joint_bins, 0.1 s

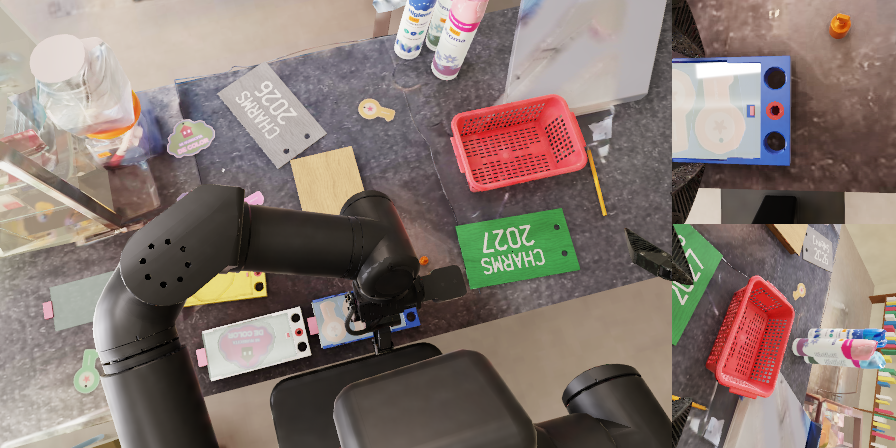R joints 22 -23 -71 -151 5 74 96, 269 -447 194, 77 30 -57, 37 -93 1, 95. L joints -108 4 -110 -112 130 64 32, 229 -27 -4, 0 1 -100, -100 1 0, 88. Camera 166 54 931, 25 -6 -97, -25 -97 0

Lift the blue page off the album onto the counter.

128 128 128 128 128 128 128 255 128 128 128 128 128 128 128 190
